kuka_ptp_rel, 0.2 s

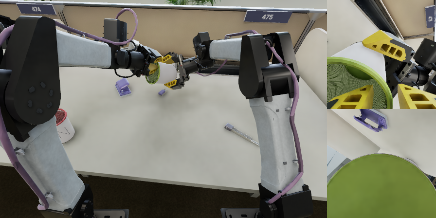R joints 11 135 111 -35 -64 85, 491 21 140, 5 93 -37, -78 -20 -59, 83. L joints -10 101 70 0 37 -58, 464 51 205, 58 -71 -40, 9 -44 89, 26. Camera -89 33 505, 72 -1 -70, -1 -100 0

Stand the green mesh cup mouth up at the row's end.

R: GRIP(77.4)
L: PTP_REL {A1 -0.10, A2 -0.03, A3 0.12, A4 -0.20, A5 -0.22, A6 -0.16}
L: GRIP(15.0)
